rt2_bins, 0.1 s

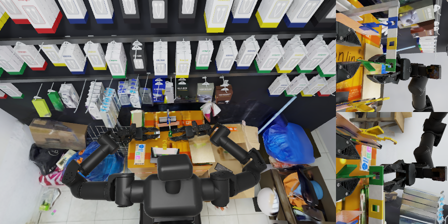R 365 -2 140, -9 96 -28, 100 9 0, 34. L 379 87 148, 17 -95 -26, -98 -18 0, 30. Camera -81 25 1275, 48 -1 -88, -1 -100 0

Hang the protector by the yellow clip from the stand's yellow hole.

0 128 128 128 128 128 128 172 128 128 128 128 128 128 182
